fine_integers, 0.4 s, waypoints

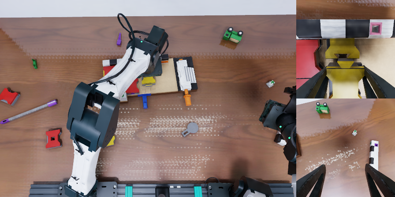R 247 -337 205, 67 -24 -70, -33 -94 1, 62. L 444 51 64, 27 1 -96, 10 -100 2, 52. Camera 54 30 794, 35 2 -93, 0 -100 -2
24678,-33750,20539,27378,-4673,11464,6249,44448,5051,6423,31051,1549,4271,5230

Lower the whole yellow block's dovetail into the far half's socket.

24686,-33752,20532,27374,-4689,11471,6214,45229,5140,5543,31206,1783,4466,1132
